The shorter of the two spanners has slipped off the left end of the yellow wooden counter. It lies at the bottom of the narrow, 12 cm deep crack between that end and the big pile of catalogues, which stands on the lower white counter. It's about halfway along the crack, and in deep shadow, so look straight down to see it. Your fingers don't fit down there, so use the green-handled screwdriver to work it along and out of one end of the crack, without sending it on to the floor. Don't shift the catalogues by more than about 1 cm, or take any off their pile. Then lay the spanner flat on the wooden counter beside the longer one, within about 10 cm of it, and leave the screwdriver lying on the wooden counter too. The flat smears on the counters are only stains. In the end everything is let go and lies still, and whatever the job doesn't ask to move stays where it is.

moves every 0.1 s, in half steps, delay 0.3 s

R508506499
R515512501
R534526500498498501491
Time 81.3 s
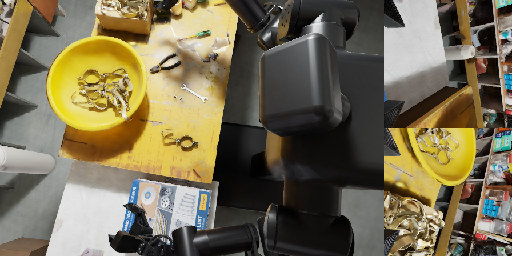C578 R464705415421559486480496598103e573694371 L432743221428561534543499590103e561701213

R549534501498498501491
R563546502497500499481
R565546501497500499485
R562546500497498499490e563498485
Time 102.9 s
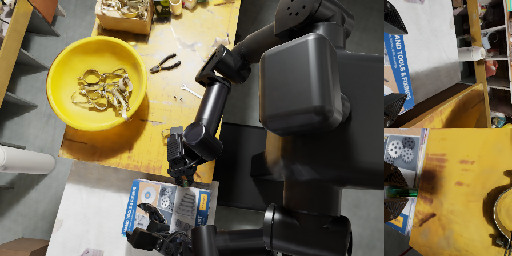C578 R497755249511590457599492511018e535690340 L450742221431567528536499593086e577697209

R518502497 L579502500496494491492
R514500497 L558504500497494493500e545474483
R514500497497498499490 L560504501499494492489e545470477
R515500499 L570502497495496491490
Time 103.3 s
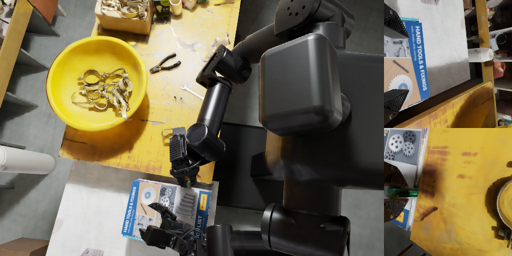C578 R499755249512589457599492511018e536691340 L462742221434571525534499594076e587693207

R517500500 L580504498496496489492
R512500498 L560504501499496492500
R510500498497498499490 L559504499497494493489
R511500500 L568504498497494493490e553452487
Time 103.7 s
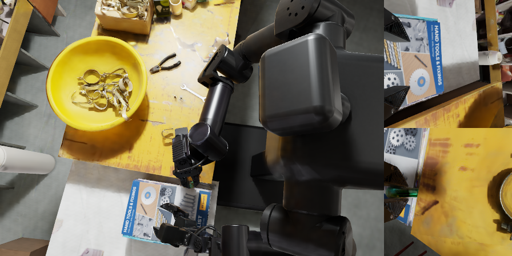C578 R502755249513589456599491512018e537691341 L475742221437575521531499595066e596687206

R513500500496498500490 L581506504498494490492e559442480
R510500498 L562506496495498491500
R511500500 L559506499497498493491
R513500500497500499490 L567510502497496493492
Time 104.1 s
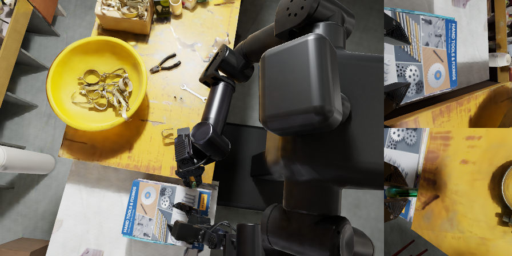C578 R505755248514588455599492514018e538692342 L487743221440578518527499596057e606680206

R515500499496500500490 L582516503498494490494e549432488
R511500500 L559512503499496492500e531444473
R511500500497498499490 L559516499496498491493
R511500500 L563518504497496493493
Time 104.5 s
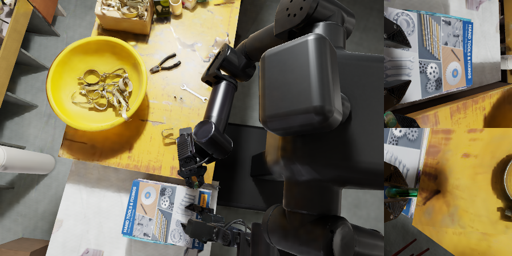C578 R507755248514587453599492514018e540693343 L499744222442580515523499597049e614670205

R515500499496498500490 L579524506498494490495e533428485
R510500498 L561520503501496491500e517444470
R511500500 L563522502499500492494
R511500500497500499490 L565522501497498493494
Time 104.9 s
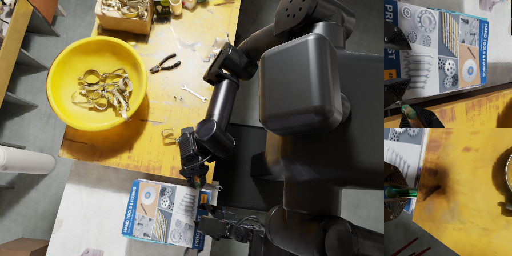C578 R508755248514587452599492515018e541694344 L508746222445583512521500598043e619661203

R513500500 L575528506498496490495e511446479
R511500500 L555520503499496492500e500458466
R506500500497500499490 L548518503500500494500
R504500500 L537512503500500496500
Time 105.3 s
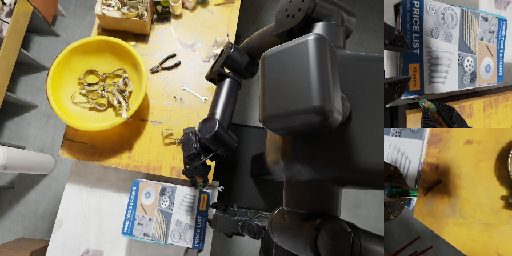C578 R510755248515586450598492516018e543694345 L520750222449585510519500598038e623651200

L537514503500498494500e495478476
R502500499 L526510501e491482469
L525508503
R502500499 L522508502499500496500
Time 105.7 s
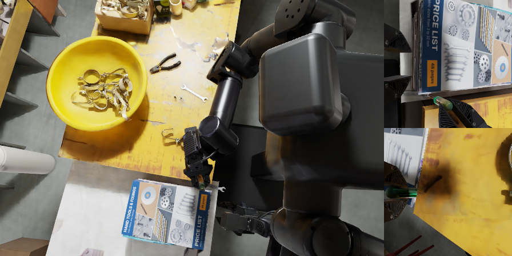C578 R512755248515585450598492516018e544695346 L528753223452587509517499599037e623644196

L520508501499498496495
L515506501499498498495e489492476
L515506501e488490473
L516506503
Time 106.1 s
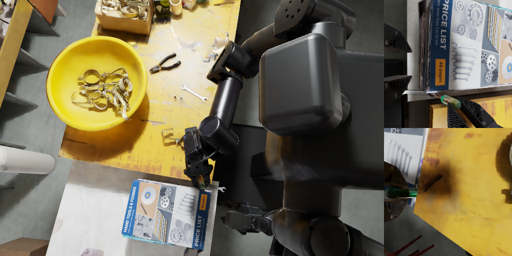C578 R512755248515585449598492516018e544695346 L532755223453588508516500599036e622642193

L511504500
L504502500
hold
hold
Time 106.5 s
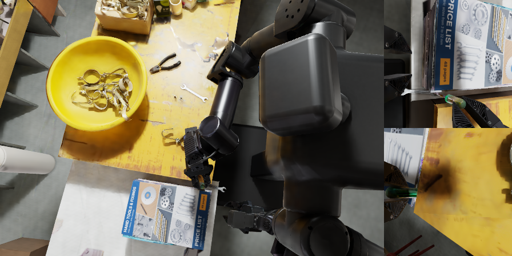C578 R512755248515585449598492516018e544695346 L535756223453588507515500599032e621641190

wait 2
R500488500
R497478499
R492452497
R488432496
R489448493 Le492498484
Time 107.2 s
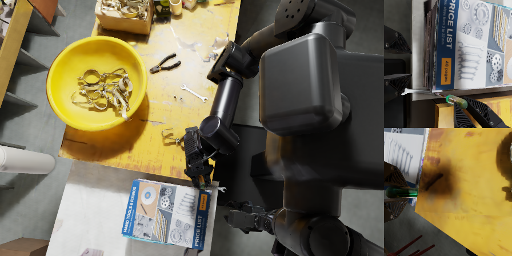C578 R512753248516585449598491516018e543694346 L535756224453588507515500599032e621640190

R489450493 Le489498483
R492438497
R486420490
R489450493
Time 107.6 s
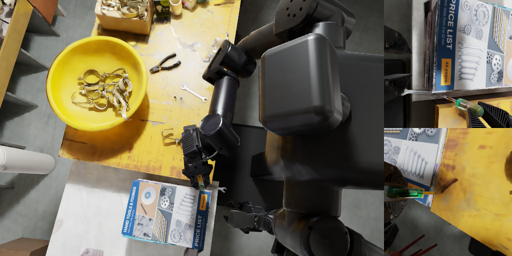C578 R511744248516585450598490515018e539692345 L535756223453588507516500599032e620640189

R489452498500496504490
R491440504
R485428501
R486434520502494510490
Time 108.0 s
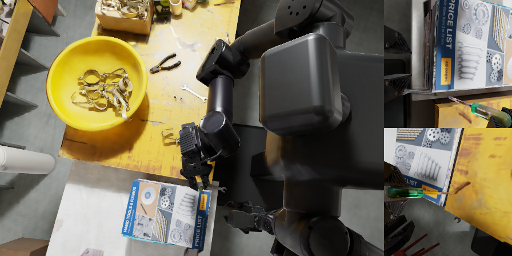C578 R510732247516585450598491516018e532688344 L535756224453588507515500599032e620640188

R485440540505490513490
R488460537506492511490e457456533
R488476547507490512490e468458544
R488482564508486516490
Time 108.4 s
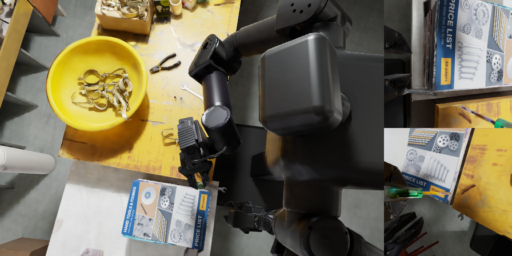C578 R508719251515586451598495520018e525682347 L535756223453588507515500599032e620640188

R488484575508486516490
R491486574511486517490
R492490576511486517490
R492492576511484517490 Le494498489
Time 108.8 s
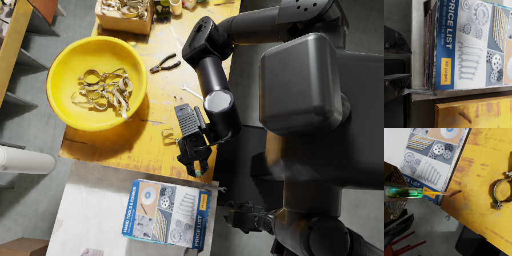C578 R507715262511589456596502528018e520675357 L535756223453588507515500599032e620640188

R493496550506490511490 Le494498489
R497498548507490512490
R498498563510486515490e508458561
R496500574511484517490e512448570
